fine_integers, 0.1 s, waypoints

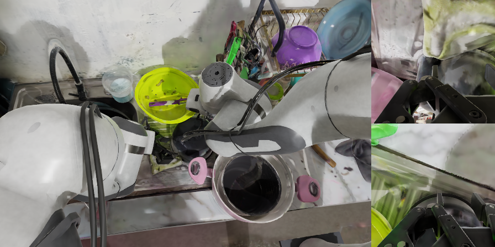R 459 -155 64, 7 -21 -98, -94 -34 1, 44. L 412 18 28, 9 -65 -75, 93 32 -17, 66. Camera 117 53 809, 44 -11 -89, -13 -99 6
45862,-15471,6379,24575,-17166,2679,4445,41221,1833,2839,14329,21364,-7267,6554

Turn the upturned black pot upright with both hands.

46868,-15249,3311,24405,-17372,2698,4432,41159,1649,1362,14238,21485,-7347,6595
